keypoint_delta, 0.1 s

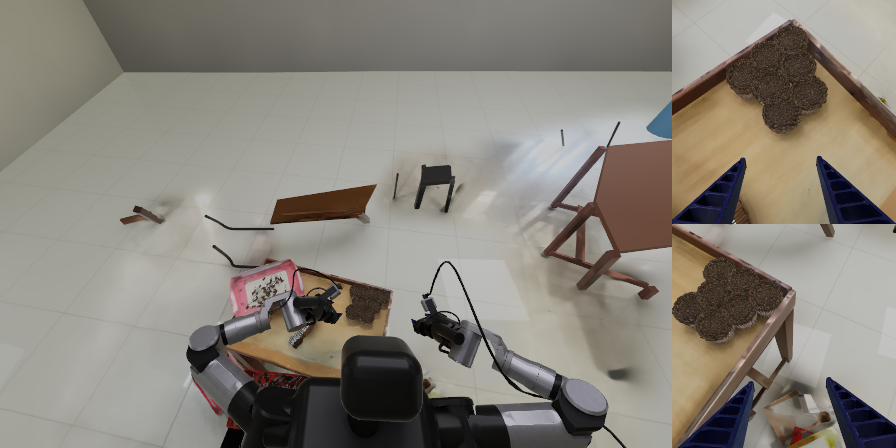R 318 1080 406, -23 76 61, 94 1 35, 61. L -11 1095 451, 55 75 36, 58 -3 -82, 60. Camera 1302, -1 77 64, 100 1 0

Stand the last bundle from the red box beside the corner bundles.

done
